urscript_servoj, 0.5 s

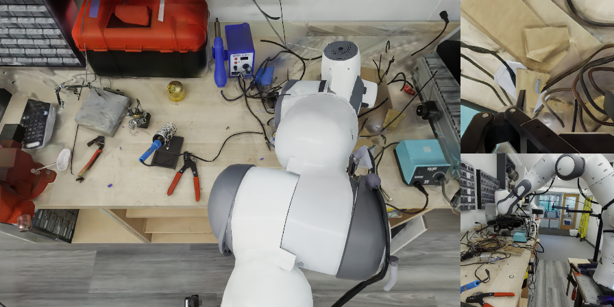R joints -5 36 -19 -95 -6 138 48, 651 -313 137, 3 -30 -95, 90 42 -10, 82. Camera 151 28 936, 45 0 -89, 0 -100 0
servoj([-0.0952, 0.6357, -0.3367, -1.6548, -0.1019, 2.4081, 0.8320])
rq_move(19)

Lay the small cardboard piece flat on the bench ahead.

servoj([-0.1405, 0.6560, -0.2901, -1.6225, -0.0499, 2.2604, 0.6697])
rq_move(20)
